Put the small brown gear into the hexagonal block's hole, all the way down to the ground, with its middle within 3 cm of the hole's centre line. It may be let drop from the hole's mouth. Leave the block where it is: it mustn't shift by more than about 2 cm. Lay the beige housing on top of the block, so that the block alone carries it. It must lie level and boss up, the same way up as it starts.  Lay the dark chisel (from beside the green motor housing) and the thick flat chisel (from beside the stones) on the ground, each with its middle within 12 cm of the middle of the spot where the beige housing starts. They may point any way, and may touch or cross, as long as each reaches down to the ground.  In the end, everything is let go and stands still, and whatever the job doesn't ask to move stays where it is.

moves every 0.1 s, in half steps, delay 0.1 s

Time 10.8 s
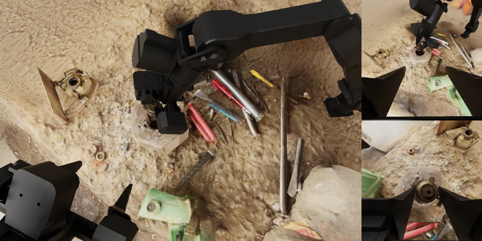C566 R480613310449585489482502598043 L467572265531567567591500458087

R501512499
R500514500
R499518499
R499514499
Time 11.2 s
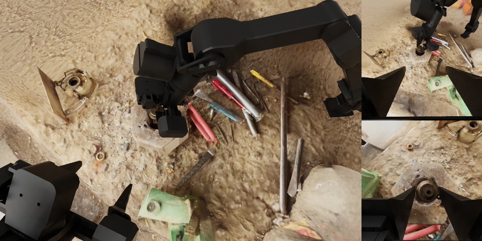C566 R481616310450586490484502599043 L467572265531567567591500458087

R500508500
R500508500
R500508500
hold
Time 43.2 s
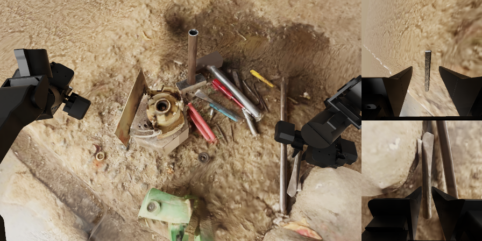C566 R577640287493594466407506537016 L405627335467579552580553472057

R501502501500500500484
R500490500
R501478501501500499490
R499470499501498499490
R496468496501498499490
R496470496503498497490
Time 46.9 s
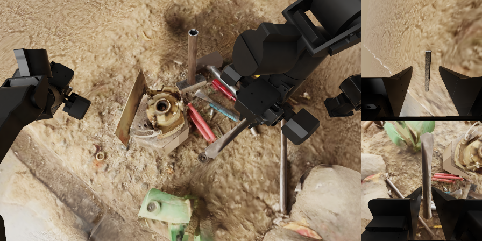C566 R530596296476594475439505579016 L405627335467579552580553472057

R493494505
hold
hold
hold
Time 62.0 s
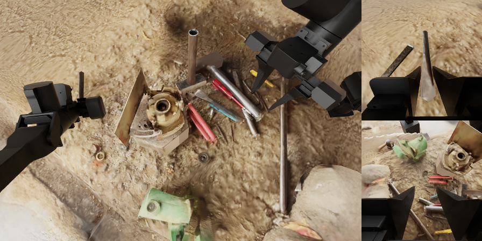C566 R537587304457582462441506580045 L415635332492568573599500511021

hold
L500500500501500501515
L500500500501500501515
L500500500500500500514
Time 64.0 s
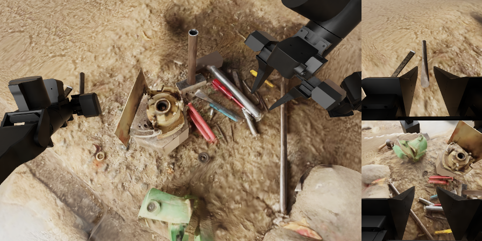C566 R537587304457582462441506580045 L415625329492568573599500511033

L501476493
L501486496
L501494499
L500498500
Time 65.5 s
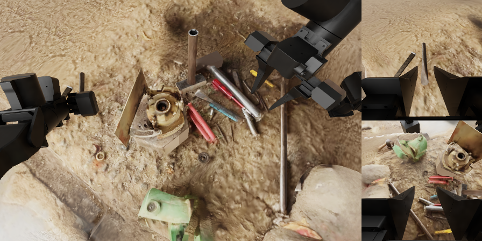C566 R537587304457582462441506580045 L415621328492568573599500511033

done
